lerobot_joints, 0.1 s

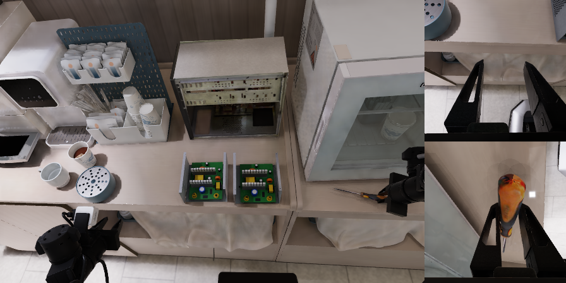R joints -14 110 -71 38 9 93, 337 -390 34, 25 10 -96, -93 29 -21, 20. L joints 23 57 -37 17 -21 14, 224 358 168, 82 -2 -58, -3 -100 0, 38. Camera 0 6 845, 56 12 -82, 4 -99 -12
{"right_j1.pos": -14.0, "right_j2.pos": 109.8, "right_j3.pos": -71.1, "right_j4.pos": 38.0, "right_j5.pos": 8.5, "right_j6.pos": 93.0, "right_grip.pos": 20, "left_j1.pos": 23.5, "left_j2.pos": 56.9, "left_j3.pos": -36.7, "left_j4.pos": 16.5, "left_j5.pos": -21.1, "left_j6.pos": 13.6, "left_grip.pos": 37}

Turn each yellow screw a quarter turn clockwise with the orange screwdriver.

{"right_j1.pos": -14.0, "right_j2.pos": 109.8, "right_j3.pos": -70.9, "right_j4.pos": 37.9, "right_j5.pos": 8.6, "right_j6.pos": 93.0, "right_grip.pos": 0, "left_j1.pos": 23.5, "left_j2.pos": 56.9, "left_j3.pos": -36.7, "left_j4.pos": 16.5, "left_j5.pos": -21.1, "left_j6.pos": 13.6, "left_grip.pos": 38}
